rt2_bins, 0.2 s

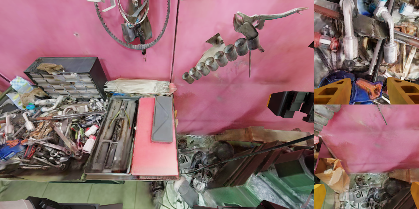R 273 -356 302, 82 -1 -58, -1 -100 -1, 94. L 249 606 155, 44 5 -90, 40 -91 14, 39. Camera 57 1 557, 61 1 -79, 1 -100 -1

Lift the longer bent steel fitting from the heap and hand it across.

0 128 128 128 128 128 128 0 128 140 112 126 128 133 151
